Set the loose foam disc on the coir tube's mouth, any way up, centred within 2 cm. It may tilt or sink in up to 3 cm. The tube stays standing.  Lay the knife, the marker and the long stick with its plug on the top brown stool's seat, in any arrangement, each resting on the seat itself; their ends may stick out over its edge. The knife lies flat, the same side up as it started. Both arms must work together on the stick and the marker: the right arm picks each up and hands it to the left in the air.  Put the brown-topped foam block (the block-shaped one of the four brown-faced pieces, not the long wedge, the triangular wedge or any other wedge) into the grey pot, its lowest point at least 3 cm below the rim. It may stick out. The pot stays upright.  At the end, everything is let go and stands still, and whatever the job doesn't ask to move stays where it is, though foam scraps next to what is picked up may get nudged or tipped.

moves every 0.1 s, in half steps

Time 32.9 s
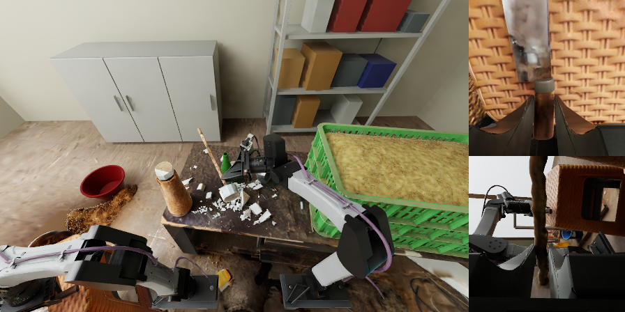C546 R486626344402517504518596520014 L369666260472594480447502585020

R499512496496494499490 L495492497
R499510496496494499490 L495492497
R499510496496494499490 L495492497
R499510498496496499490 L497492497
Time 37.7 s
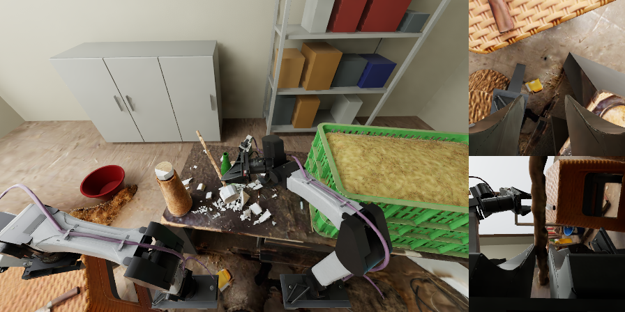C546 R486627343402518501518597518014 L390646283461592500477491597042

L622470619525550494500
L623472616527550493500
L630472612529550493500
L633472609531550490500
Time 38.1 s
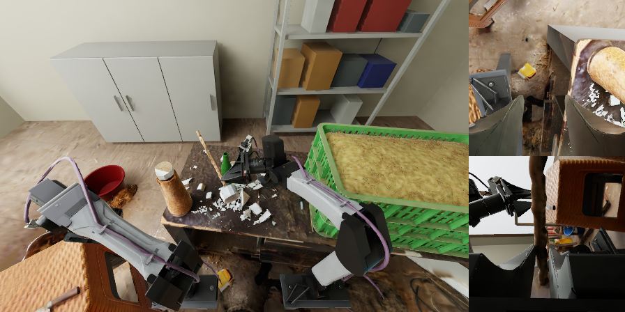C546 R486627343402518501518597518014 L409639302464590524509478597042

L636472604532552488505
L634470598531552486505
L634466592530552482500
L634462585530552482500
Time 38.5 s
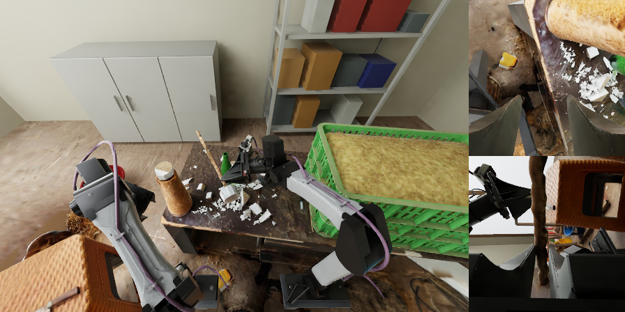C546 R486627343402518501518597518014 L430634318480586546539463585047

L635454581532552481500
L634446579534550483500
L639442574534550483500
L642442570532550481500
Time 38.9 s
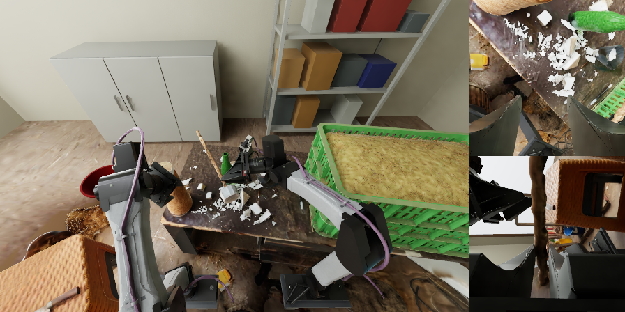C546 R486627343402518501518597518014 L451627332502577564561448560047

L642444564527550481500
L640448565526550481500
L621474562517540482500
L601494560510530486500
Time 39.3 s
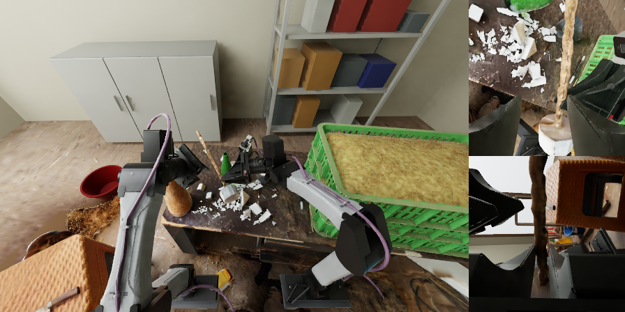C546 R486627343402518501518597518014 L472619344526563573570436531047

L569514545501516489500
L546534538494508494500
L524536522490502495500
L514530510491500497500
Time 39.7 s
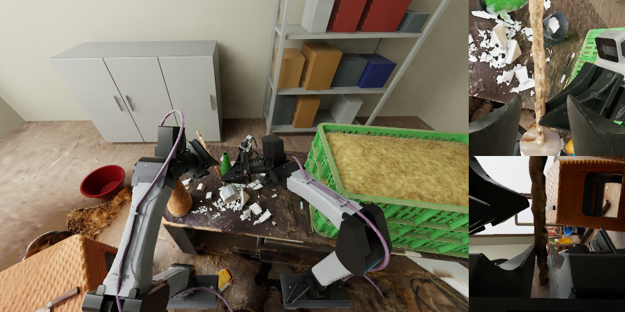C546 R486627343402518501518597518014 L478621350532561573570433526047

L509522503493500498500
L509518501493500498500
L509518501493500498500
L509518501493500498500
L509518501493500498500
L511518501493500498500
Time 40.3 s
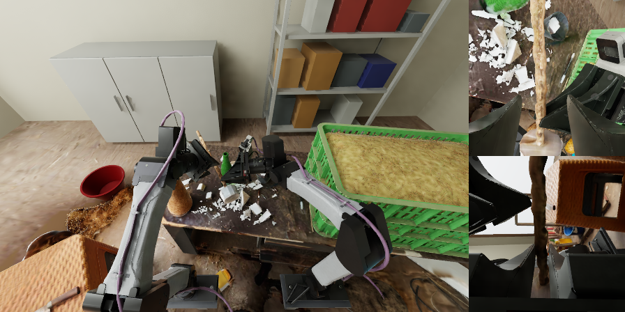C546 R486627343402518501518597518014 L479621350532561572569433526047

L509518501493500498500
L506514500
L504512501
L504512501
L504512501
L505512503
L504512501
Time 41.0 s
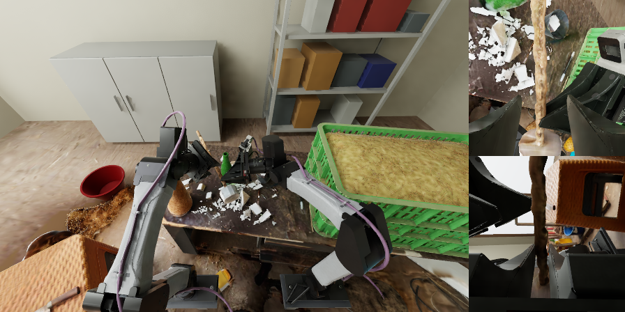C546 R486627343402518501518597518014 L479622350532562572569433527047

L504510501
L503510501
L504510501
L504510501
L503508501
L503508501
L503508503
L503508503
L503508501
L503508501
L504514513503496503500
L505522522508490504500
L505534528511484507500
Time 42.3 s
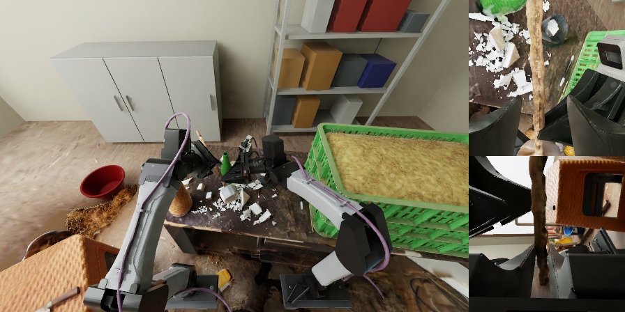C546 R486627343402518501518597518014 L481624353531560574569433526047

L503534529513480508500
L503530524513480507500
L502530520508482506500
L502524512503486503500
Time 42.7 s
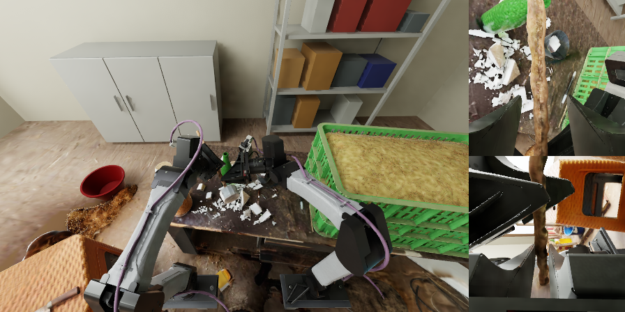C546 R486627343402518501518597518014 L483630358524556580570433526047

L502518506501490502500
L499508503501494502460
L498504501501496502460
L497502499503496501473
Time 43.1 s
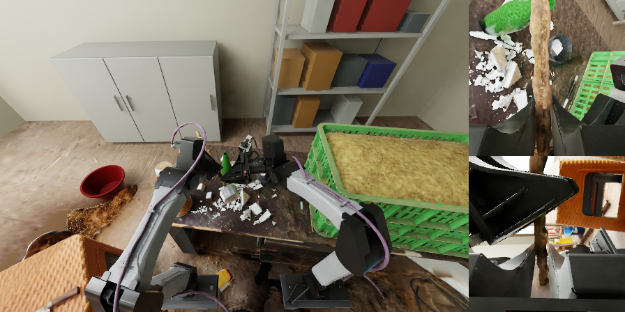C546 R486627343402518501518597518014 L483632358522556580570434527012

L499502498500498500489
L499502498500498500489
L499500498500498500489
R500498500500500500518
R500498500500500500518
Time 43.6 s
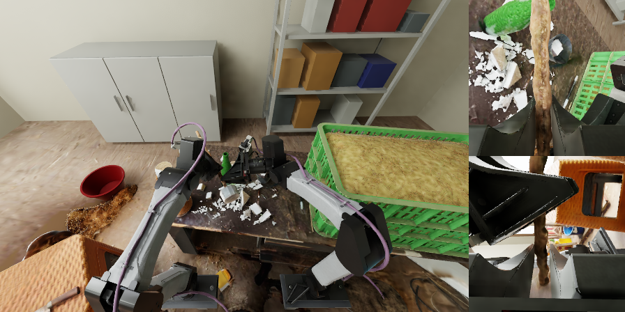C546 R486627343402518501518597518023 L483632358521555580570434527012

R500498500500500500515
hold
hold
hold
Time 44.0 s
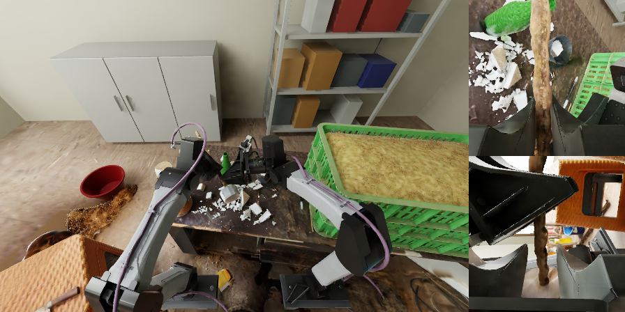C546 R486627343402518501518597518030 L483632359521555581569434528012

R518494505500504500500
R538488509500508500500
R563484514502512499500 L473490488499492503490
R586478519506518498500 L447478477499484504490
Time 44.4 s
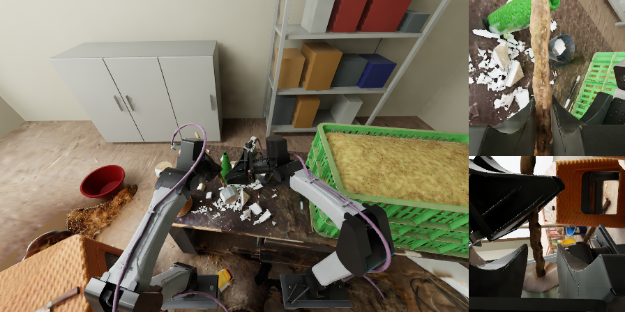C546 R491628345402520505521597511030 L482633357519558579570435530012

R592486519511516488500 L406456463498472507490
R588500520515514481500 L373434456502462508490
R581514531522510470500 L357422453503456510490
R579516544532506463500 L353424448504454511490
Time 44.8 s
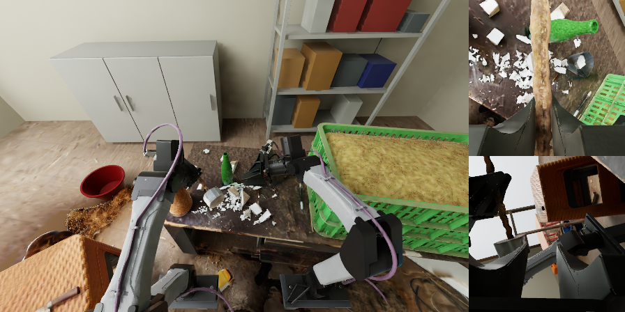C546 R506632346407535509535594499030 L462628348500564577562440550012

R581536558534506454500 L352444442495454512490
R587556569534508447500 L352460438491452511490
R591566570530508442500 L356478437484454509490
R597566568529508438500 L362492435481454506490
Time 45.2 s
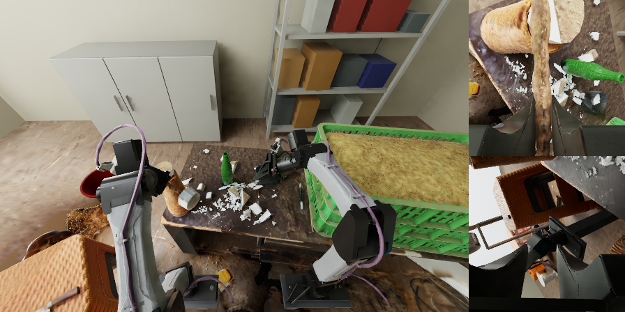C546 R519642352419557514558582499030 L436624335473570566543448574012

R601566569524508438500 L364510434476456503490
R605568567521508435500 L368520433473458500490
R607568567517510434500 L369524430472460498490
R608568562514510433500 L368526427472462498490
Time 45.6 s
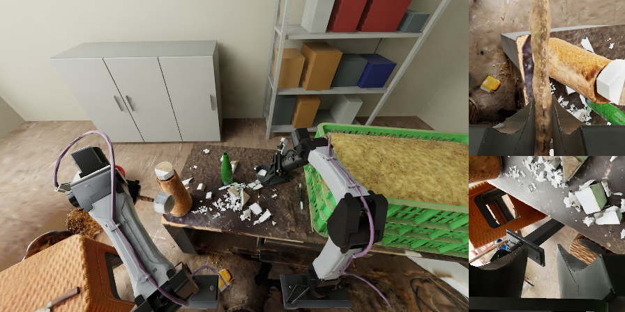C546 R532653359440578519579561498030 L413630322458581542516461591012

R612566561510512434500 L366528421472462498490
R616566560508512432500 L367528416472464498490
R619564559508514432500 L367526410473464496490
R619562559507514431500 L365526404473464496490
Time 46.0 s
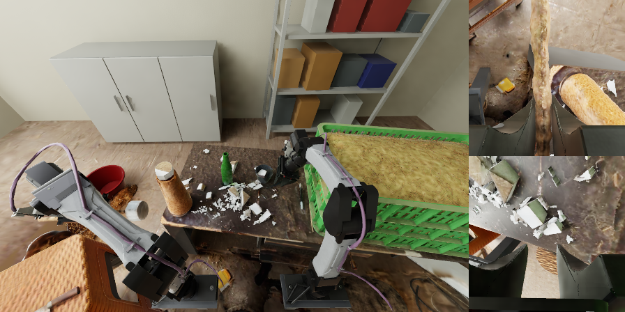C546 R546666366468593520594534493030 L392636309455587519491474596012

R620560561507514431500 L365526400476466497490
R621558564507514431500 L369526397476468497490
R624556561505514431500 L368528395479468498490
R624552561505514431500 L367528393480468502490
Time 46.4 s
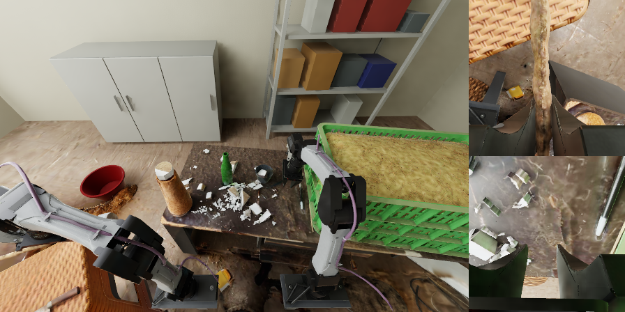C546 R560678372498598519599504487030 L371643293457590500470486594012

R616550554508512439500 L372534387480468502490
R607546546508512447500 L375536384480470502490
R593546527506508460500 L379542383480470504490
R580556506499506471500 L380546381480470504490
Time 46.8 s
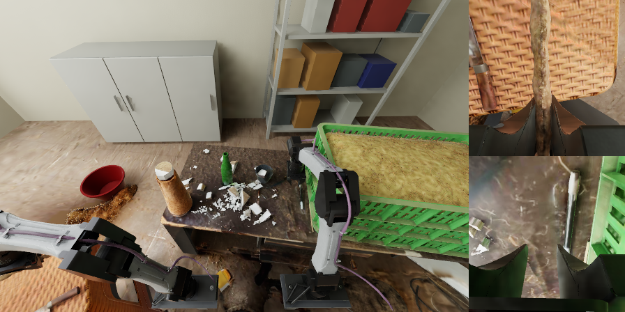C546 R572686379519595524597485482030 L352651276458590484453494588012

R563554493495504478500 L402552395482474504490
R550546493495502485500 L416558407484478503490
R538526494496500489500 L448552437488486502490
R531514499499500490500 L466544458492490502490
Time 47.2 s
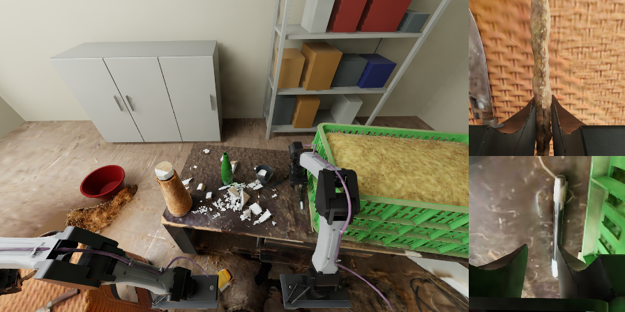C546 R577692378523595522596481482030 L339660264459587474444498583012

R525508500499500492500 L485528473494494500490
R523506501499502492500 L498526480496496495490
R523504501499502492500 L498518482
R523506501499502492500 L498516482
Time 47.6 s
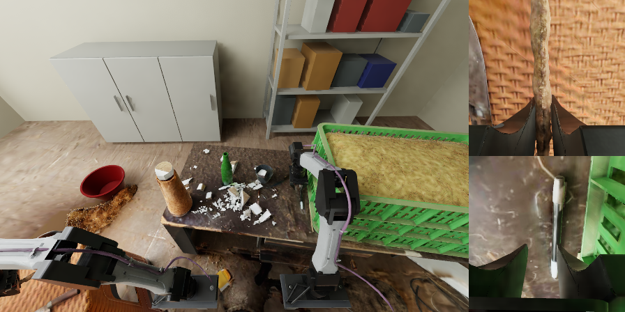C546 R577693378523595522596480482030 L339661263458587473443498582012

R523504501499502492500 L497516484
R523504501499502492500 L496516482
R523504501499502492500 L496516482
R523506501499502492500 L497516484
R523506501499502492500 L497516484
R519504500499502492500 L497516484
R515504500500500494500 L497516484
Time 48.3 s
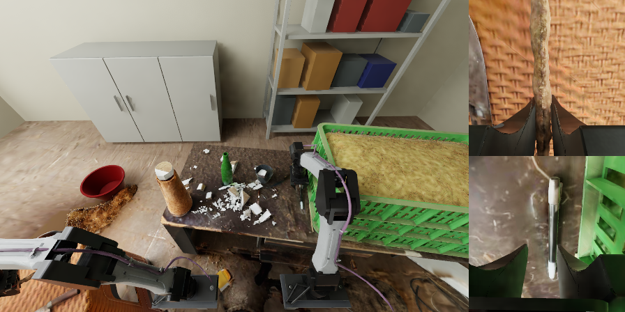C546 R578693378525594522596479482030 L339661263458587473443498582012

R515504500 L496516482
R513504500 L497516484
R513504500 L496514489
R513504502 L498510494
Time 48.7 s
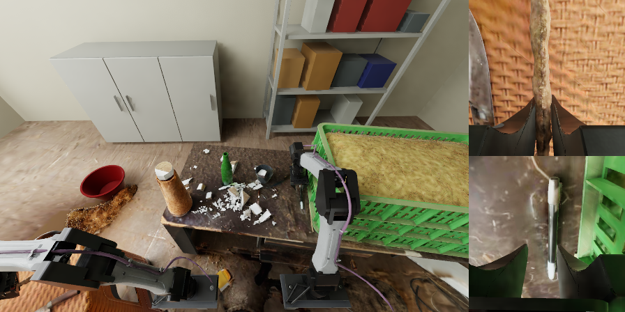C546 R578693378525594522596479482030 L339662262459587472442499582012

R513504500 L498510494
R513504500 L498510494
R513504500 L498510494
R513502500 L498510494
R513502500 L498510494
R513502500 L498510494
R511502501 L498508494
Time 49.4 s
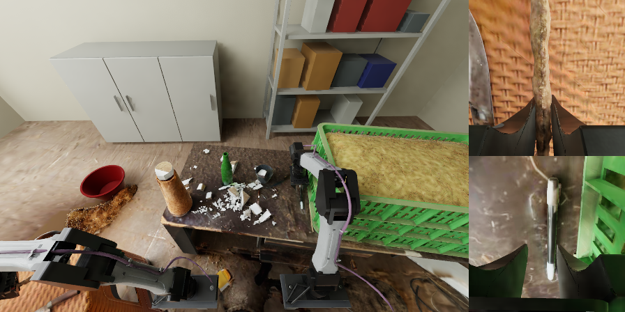C546 R579693378525594522596478482030 L338662262459587472442499582012

R511502501 L499508496
R511502501 L499506496
R511502501
R508502499
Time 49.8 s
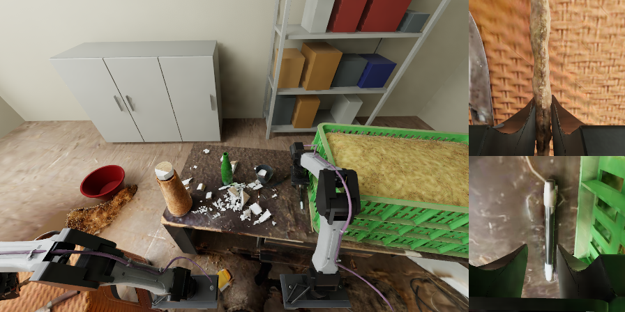C546 R579693378526594522596478482030 L338663261460587472442499581012

R504502499
hold
hold
hold
hold
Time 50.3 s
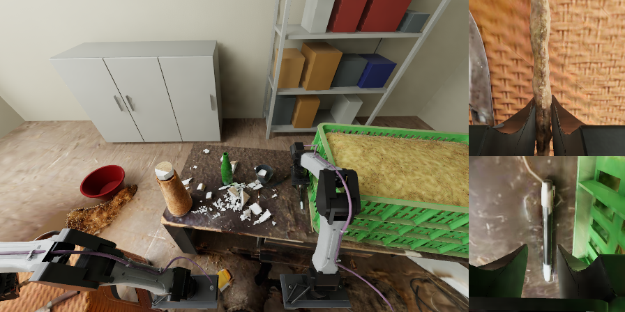C546 R580693378527594522596477482030 L338663261460587472442500581012

hold
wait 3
R504510499 L500506500
R508518499 L500512500
R513526496 L503520501
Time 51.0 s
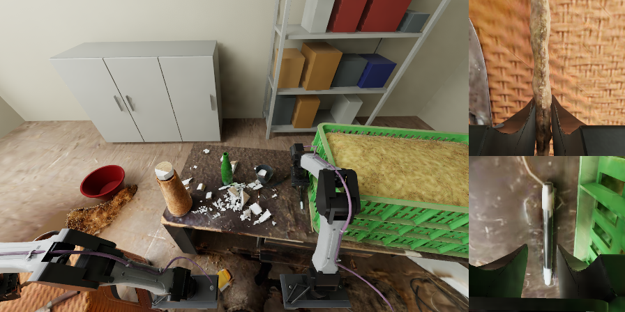C546 R580695378527594522596477482030 L338665261460587472442500582012

R517532495 L503520501
R513532496498500501496 L504516501
R509532495 L504512499
R505526496 L502506499
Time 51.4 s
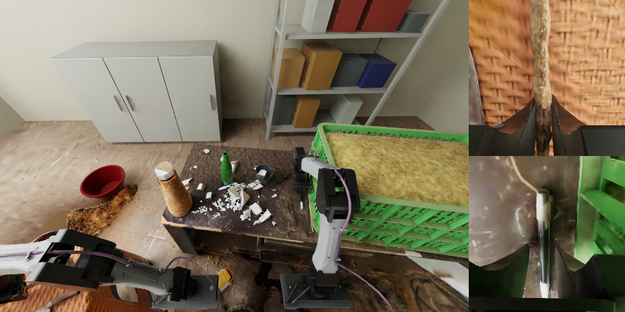C546 R582700378527594522595476481027 L338670261461587472442500582012

R503520497 L504502501
R503516497498500501473 L506502500500500500523
R503516495498502501474 L509502501502500499523
R501514491496502501490 L507502502502500499519
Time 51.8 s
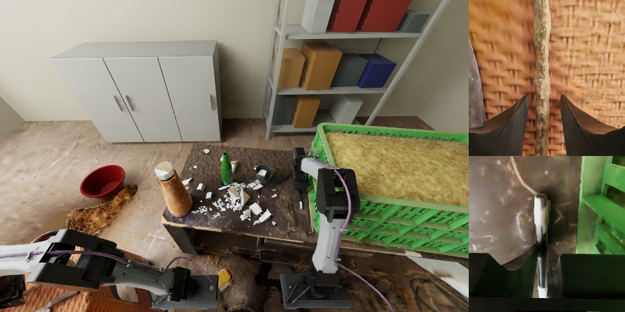C546 R582701379527593523595477482010 L338670260460587470442501581033

R501512491496502501491 L507502508
R501512491496502501491 L507502508
R501512491496502501491 L507502508
R501512491 L507502508
R501512491 L507502508
R501512491 L507502508
R501512491 L507502508
R501512491 L507502508
R501512491 L507502508
R501512491 L507502508
R501512491 L507502508
R501512491 L507502508
R499502492 L507482508
R498492492 L507464508503502501500
R488470495 L513426515499504504500
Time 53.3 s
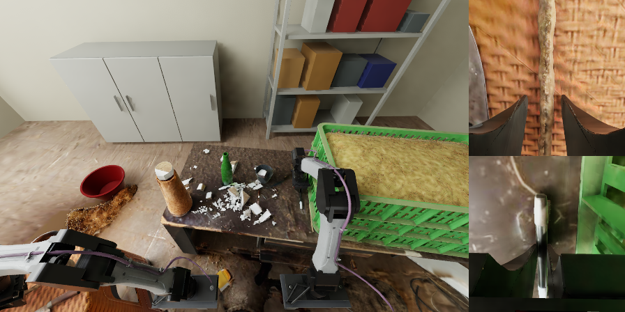C546 R583701378528593522595476482010 L340669260463588470442503581034

R481448500 L513390521498506513500
R466422511502502506491 L535370545500516515500
R451400530511502507491 L563366566504524513500
R425392536519498519491 L592364591511534513500
